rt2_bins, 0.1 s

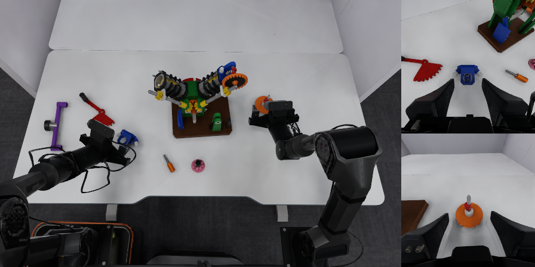R 443 -241 36, 87 8 -49, 9 -100 0, 92. L 289 250 71, 57 -30 -77, -47 -88 0, 60. Camera -1 3 849, 39 -1 -92, 1 -100 2

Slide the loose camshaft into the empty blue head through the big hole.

0 128 128 128 128 128 128 15 128 128 128 128 128 128 102
